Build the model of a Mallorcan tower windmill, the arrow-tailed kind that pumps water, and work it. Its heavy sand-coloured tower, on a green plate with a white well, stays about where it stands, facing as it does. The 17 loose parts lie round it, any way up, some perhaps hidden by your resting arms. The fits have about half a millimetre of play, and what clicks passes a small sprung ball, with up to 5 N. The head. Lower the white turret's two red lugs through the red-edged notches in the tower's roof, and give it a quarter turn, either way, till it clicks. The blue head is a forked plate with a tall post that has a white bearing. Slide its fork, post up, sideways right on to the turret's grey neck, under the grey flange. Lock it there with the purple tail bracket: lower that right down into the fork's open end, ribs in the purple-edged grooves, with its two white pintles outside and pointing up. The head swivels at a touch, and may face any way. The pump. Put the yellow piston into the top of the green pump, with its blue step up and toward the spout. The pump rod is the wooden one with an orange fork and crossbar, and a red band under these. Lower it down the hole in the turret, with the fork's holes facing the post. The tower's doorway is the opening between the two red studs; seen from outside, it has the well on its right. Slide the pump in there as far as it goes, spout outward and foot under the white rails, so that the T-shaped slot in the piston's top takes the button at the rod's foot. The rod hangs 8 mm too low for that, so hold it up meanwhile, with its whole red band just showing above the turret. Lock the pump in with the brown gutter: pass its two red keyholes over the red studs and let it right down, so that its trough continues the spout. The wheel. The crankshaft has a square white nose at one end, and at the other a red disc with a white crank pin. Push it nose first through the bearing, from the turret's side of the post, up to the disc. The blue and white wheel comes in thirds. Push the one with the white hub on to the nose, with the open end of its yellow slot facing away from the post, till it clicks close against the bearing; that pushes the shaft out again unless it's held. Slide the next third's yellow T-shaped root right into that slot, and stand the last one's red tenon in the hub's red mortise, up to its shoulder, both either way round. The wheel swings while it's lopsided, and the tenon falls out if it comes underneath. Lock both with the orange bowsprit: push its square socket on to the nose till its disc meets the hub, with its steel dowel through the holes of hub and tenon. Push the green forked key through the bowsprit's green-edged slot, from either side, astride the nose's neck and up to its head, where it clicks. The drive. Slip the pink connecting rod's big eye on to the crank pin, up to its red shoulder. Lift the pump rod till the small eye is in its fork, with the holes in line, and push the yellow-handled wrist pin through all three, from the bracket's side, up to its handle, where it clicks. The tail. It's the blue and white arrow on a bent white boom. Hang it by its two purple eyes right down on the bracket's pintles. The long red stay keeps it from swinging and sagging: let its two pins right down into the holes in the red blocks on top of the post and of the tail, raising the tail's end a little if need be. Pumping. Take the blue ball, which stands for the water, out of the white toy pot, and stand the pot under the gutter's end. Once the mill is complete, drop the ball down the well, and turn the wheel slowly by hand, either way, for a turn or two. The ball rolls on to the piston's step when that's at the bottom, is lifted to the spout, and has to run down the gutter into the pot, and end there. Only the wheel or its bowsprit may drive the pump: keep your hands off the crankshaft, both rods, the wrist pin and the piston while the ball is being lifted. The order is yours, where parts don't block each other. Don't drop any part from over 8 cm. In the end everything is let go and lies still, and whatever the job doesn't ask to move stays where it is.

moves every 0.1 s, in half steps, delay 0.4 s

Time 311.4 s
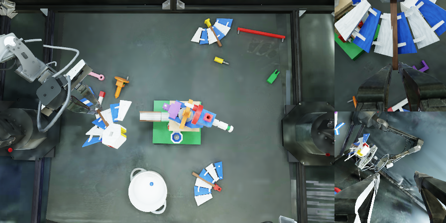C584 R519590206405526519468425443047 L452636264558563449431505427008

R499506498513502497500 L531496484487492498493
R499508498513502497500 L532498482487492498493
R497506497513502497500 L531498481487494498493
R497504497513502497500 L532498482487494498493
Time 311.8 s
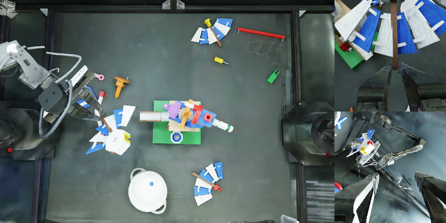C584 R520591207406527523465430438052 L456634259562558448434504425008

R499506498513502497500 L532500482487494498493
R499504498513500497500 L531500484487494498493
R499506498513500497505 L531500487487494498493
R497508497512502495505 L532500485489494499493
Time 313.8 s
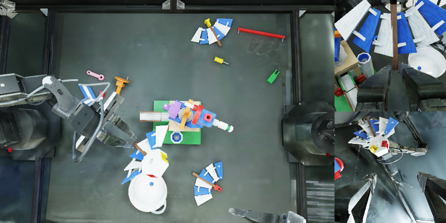C584 R521595211412527540452458423056 L479628243576537447445495417008

R499506498514502495500 L541494486493494495493
R499506498516502497500 L542492487492494497493
R499504498516502497500 L542494487492494497493
R499504498516500497500 L541492486492496494493
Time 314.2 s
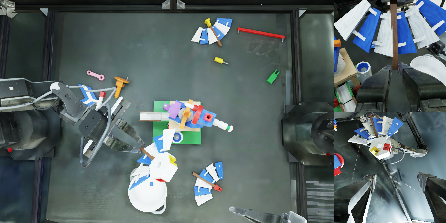C584 R521595212413526542451463421056 L483627240579532447447493416008

R497504500514500495500 L541492483492496494493
R496504498513500497500 L539494487492496497493
R499506498513500497500 L538496486493494498493
R497504500514502495500 L539496487495494497493
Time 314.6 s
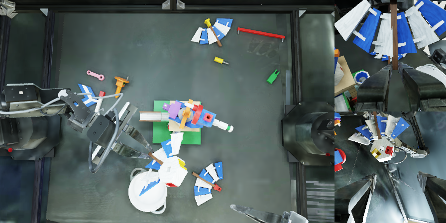C584 R521596212415525546448470420056 L488626237581528448449491415008

R498506501517502496500 L538496483493496495493
R497504500516502497500 L538496483492496497493
R497504500513500497500 L537498484492494497493
R499506498513500497500 L535498485495494497493
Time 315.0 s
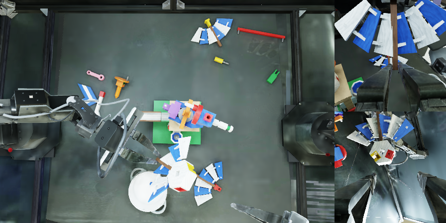C584 R521596213416524548447476419056 L493625234583525450451488413008

R499504498513500497500 L534498487495496497493
R497504500513500497500 L531496489495498497493
R497506497513500497500 L529496491495498497493
R499504498511500498500 L526498490
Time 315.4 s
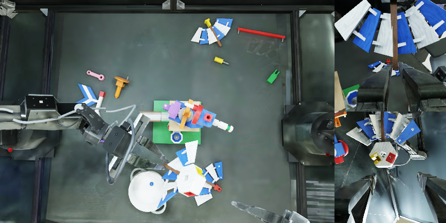C584 R521597214417523551445481418056 L497625231585522451453486413008

R499504498509500498500 L523496493497498497493
R498508501516502494500 L517496496
R500510503525502492500 L514498498
R500510506527504492500 L513500499
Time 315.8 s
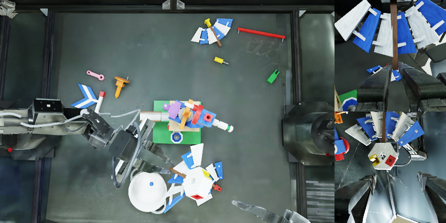C584 R522597214418521553444486418056 L500625229586519452455484412008

R500510506525504492500 L513500502
R500512506523504493500 L513498502
R500512506523504493500 L508496501
R500512506523504493500 L506498500
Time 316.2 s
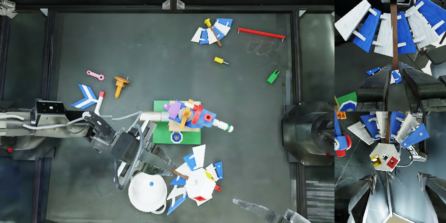C584 R522598215419519556442495419056 L501625228586519453456483412008

R499512508523502493500
R499510508522502492500
R498510507519502494500
R498510507519504494500
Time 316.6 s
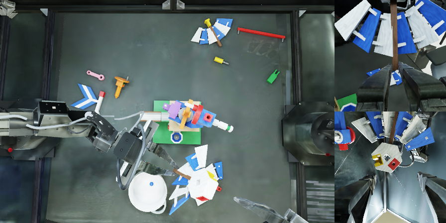C584 R522599216422516560440505420056 L502625228586518453455484412008

R499510508520504493500
R499510508522504492500
R498510510523504493500
R498512510523504493500
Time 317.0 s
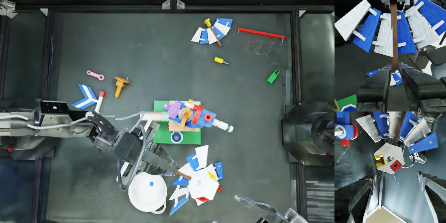C584 R523599217423513562439513422056 L503625228586518453455484412008

R498510510519504494500
R498508507513504494500
R497508505510502496500
R497506505506500498500
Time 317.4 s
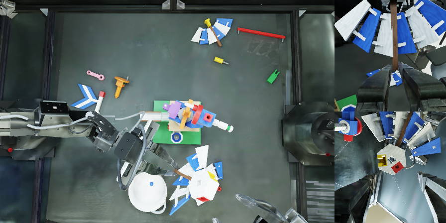C584 R523600218424509565438523425056 L503625228586518453455484412008

R497504505506500498500
R498506504506500498500
R498504504
hold
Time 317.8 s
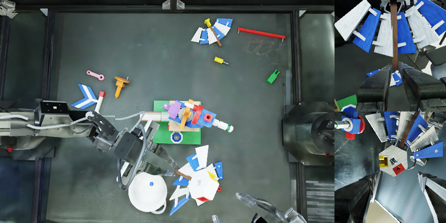C584 R523600218425508566438526426056 L503625228586518453455484412008

hold
hold
hold
hold
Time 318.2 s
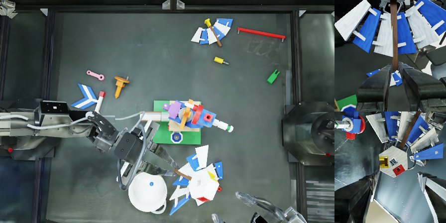C584 R523601219425507566438528427056 L503625228586518453455484412008

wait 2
R494498505
R486496512
R482494516500500497500
R485492519
R486490515
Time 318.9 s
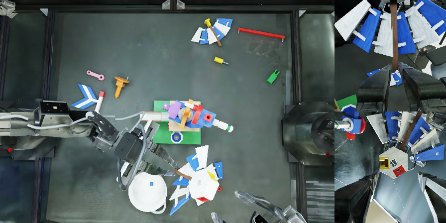C584 R523601219425507566438528427056 L503625228586518453455484412008

R489488512
R492488512
R492488512
R492488512
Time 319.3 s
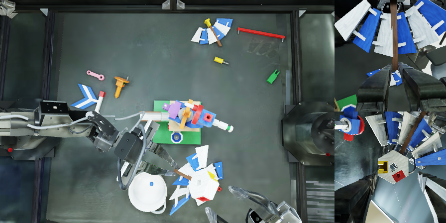C584 R519602221425508566439531427056 L503625228586518453455484412008

R494488511
R495490510
R495490510
R495490510
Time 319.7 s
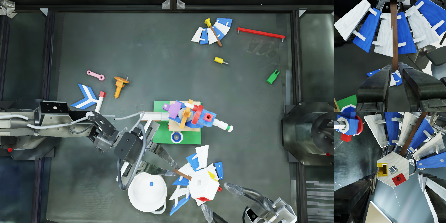C584 R518601223425508566439531427056 L503625228586518453455484412008

R495490510
R495490510
R497490508
R497490508
